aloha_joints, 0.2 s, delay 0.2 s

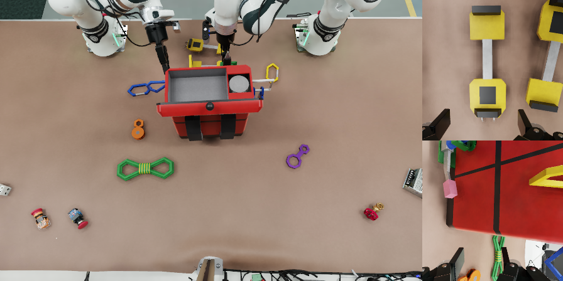R joints 90 -18 -24 -162 -101 133 50, 280 -163 202, 79 23 -57, 57 8 82, 54. L joints -61 7 -14 -142 7 149 11, 131 66 102, 0 0 -100, -100 1 0, 89. Camera 863 31 1039, -33 -2 -94, -1 100 -2
[-1.060, 0.120, -0.245, -2.472, 0.115, 2.598, 0.186, 0.99, 1.572, -0.313, -0.416, -2.820, -1.763, 2.322, 0.869, 0.60]

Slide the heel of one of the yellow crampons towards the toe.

[-1.059, 0.134, -0.245, -2.465, 0.111, 2.602, 0.189, 1.00, 1.572, -0.313, -0.416, -2.820, -1.763, 2.322, 0.869, 0.60]
